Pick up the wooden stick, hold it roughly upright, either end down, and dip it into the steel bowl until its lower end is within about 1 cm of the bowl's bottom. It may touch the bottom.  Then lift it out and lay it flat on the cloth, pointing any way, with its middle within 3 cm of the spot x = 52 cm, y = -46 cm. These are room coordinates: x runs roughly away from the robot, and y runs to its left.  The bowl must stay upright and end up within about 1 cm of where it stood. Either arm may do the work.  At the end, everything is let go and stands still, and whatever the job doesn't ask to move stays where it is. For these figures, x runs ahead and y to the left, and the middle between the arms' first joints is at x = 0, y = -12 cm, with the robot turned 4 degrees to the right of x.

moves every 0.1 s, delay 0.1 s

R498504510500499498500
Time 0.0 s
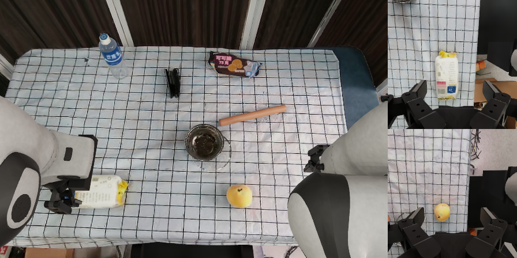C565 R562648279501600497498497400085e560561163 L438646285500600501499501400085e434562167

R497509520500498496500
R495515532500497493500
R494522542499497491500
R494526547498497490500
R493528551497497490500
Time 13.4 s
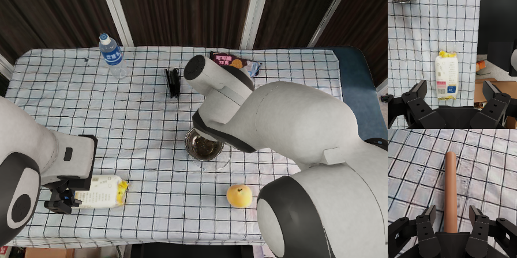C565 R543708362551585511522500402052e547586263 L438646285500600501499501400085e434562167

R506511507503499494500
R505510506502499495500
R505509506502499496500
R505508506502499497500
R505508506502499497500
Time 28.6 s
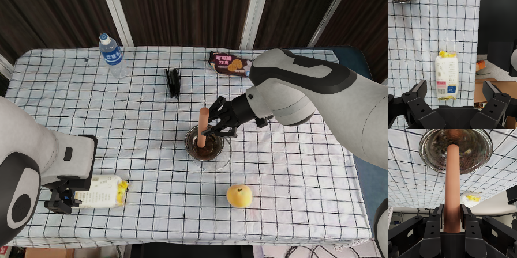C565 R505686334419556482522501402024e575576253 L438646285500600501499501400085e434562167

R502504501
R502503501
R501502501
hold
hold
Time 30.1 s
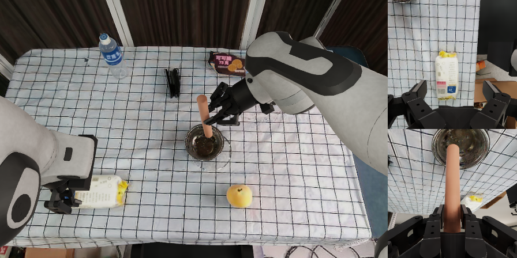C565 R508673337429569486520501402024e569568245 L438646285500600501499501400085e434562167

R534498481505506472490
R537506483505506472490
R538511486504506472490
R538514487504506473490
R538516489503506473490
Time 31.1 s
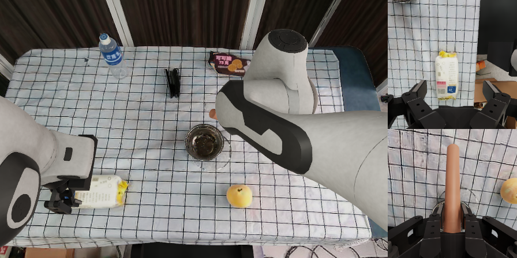C565 R534678335492600500507501400024e560560232 L438646285500600501499501400085e434562167

R530523495501504483490
R529526497500504484490
R532528499500504483490
R529525499500504485490
R530528500499504485490
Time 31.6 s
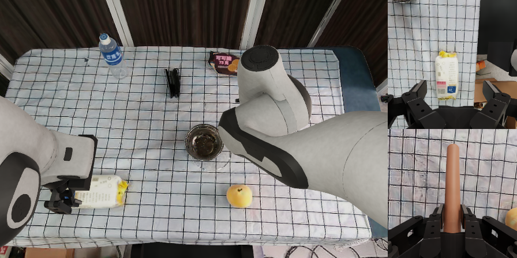C565 R547687335519598503502503400024e560562236 L438646285500600501499501400085e434562167

R533529501498504483490
R533527501498504484490
R534529502497505483490
R535531502497505482490
R536531502497505482490
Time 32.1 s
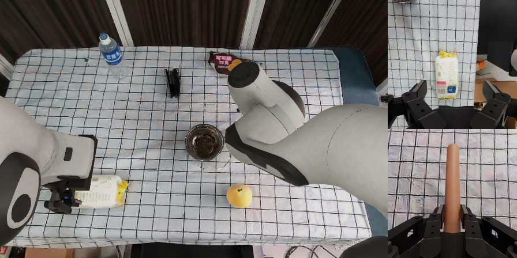C565 R558696336539592502498503400024e559567244 L438646285500600501499501400085e434562167

R535533502497504484490
R533532502497504487490
R530528501498503489490
R524521500498503492490
R518517499498502494490
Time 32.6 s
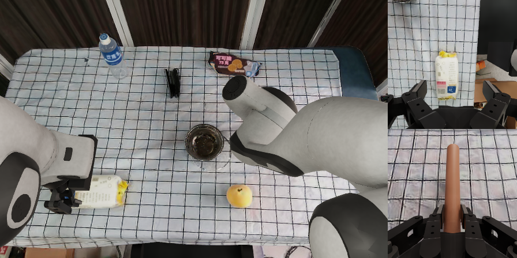C565 R569708337554584499495502400024e558574253 L438646285500600501499501400085e434562167

R514513498498502496490
R512511498499501497490
R510510497
R509509497
R507510497
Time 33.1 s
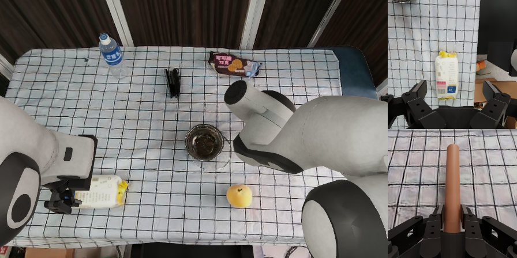C565 R573713338557582498494502400024e558577257 L438646285500600501499501400085e434562167

R505511497
R504512498
R503511498
R503508498
R503506498
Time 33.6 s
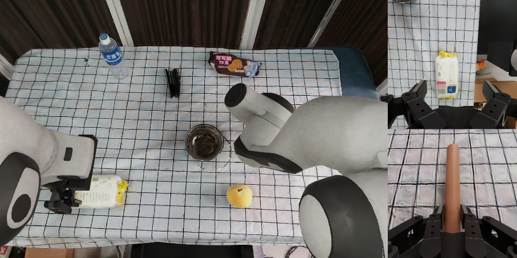C565 R574716338558582498494502400024e558579259 L438646285500600501499501400085e434562167

R504503498
R504502498
R504502498
R503502498
R503502497
R503502497
R502502497
R502502497
R502502497
R502502498
R501501498
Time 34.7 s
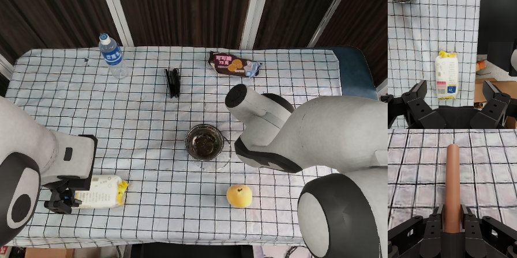C565 R575717338558582498494502400024e558580259 L438646285500600501499501400085e434562167

hold
hold
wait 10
R500499499499500500540
R500499499499500500540
R500499499499500500540
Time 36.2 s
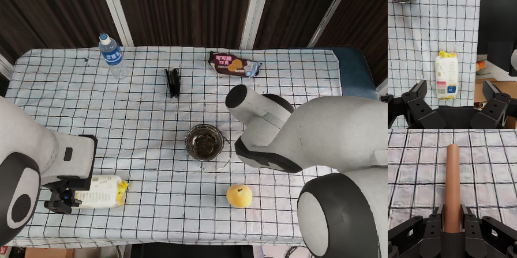C565 R575717337558582498494502400029e558580260 L438646285500600501499501400085e434562167

R500499499499500500540
R500499499499500500539
R500499499499500500528
R500499499499500500516
R500499499499500500505
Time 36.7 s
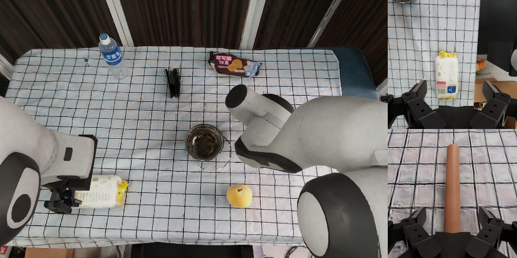C565 R575717337558582498494502400082e558580260 L438646285500600501499501400085e434562167

hold
hold
hold
hold
hold
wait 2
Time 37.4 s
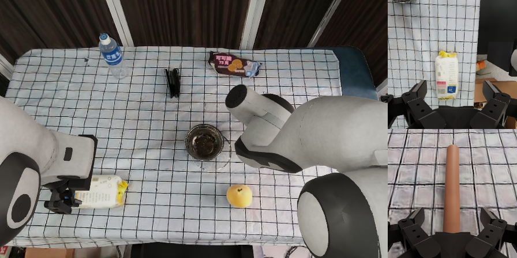C565 R575717337558581497494501400084e558580259 L438646285500600501499501400085e434562167

R498488500
R496476500
R487457500
R478442500
R473444499
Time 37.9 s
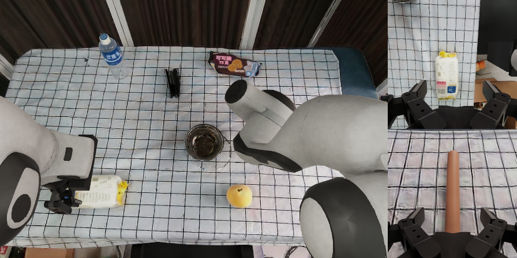C565 R574711338558581496494500400084e558577257 L438646285500600501499501400085e434562167

R473452498
R482473496
R492490495
R499502494
R502507495
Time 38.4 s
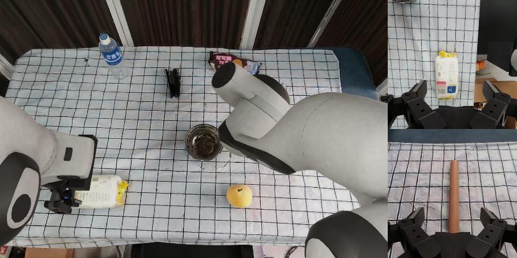C565 R566695339558581498495501400084e555571249 L438646285500600501499501400085e434562167

R502506496
R502505498
R502504499
R502504499
R502504499
R502504499
R502504499
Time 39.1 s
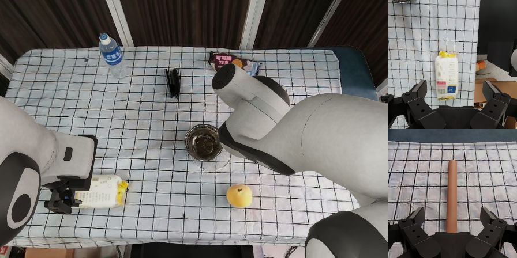C565 R566696338558581497494501400084e555571249 L438646285500600501499501400085e434562167

R501503500
R500503501
R499502502
R499502502
R499502502
R499502502
R499502502
R499502502
R499502502
R499502502
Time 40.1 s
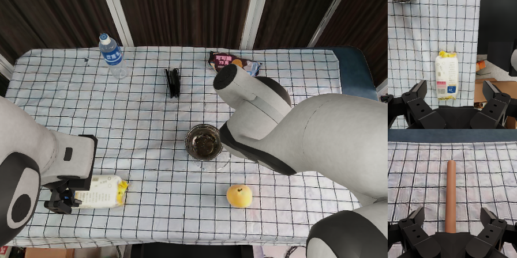C565 R567696337558581497494500400084e556571249 L438646285500600501499501400085e434562167

R499502501
hold
hold
hold
hold
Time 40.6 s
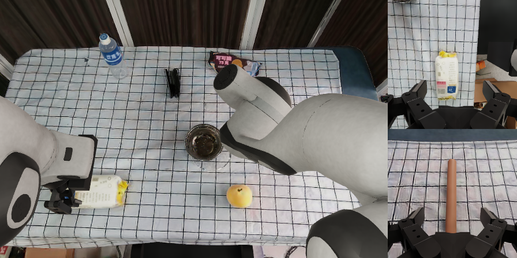C565 R566697337558582497494501400084e556571250 L438646285500600501499501400085e434562167

hold
hold
hold
hold
hold
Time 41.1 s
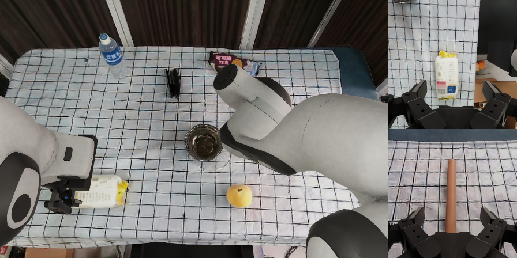C565 R566697337558582497494501400084e556571250 L438646285500600501499501400085e434562167

hold
hold
hold
hold
hold
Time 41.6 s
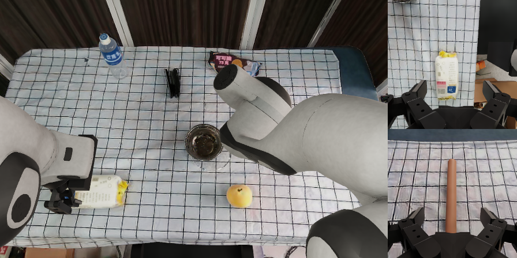C565 R566697337558582497494501400084e556571250 L438646285500600501499501400085e434562167

done
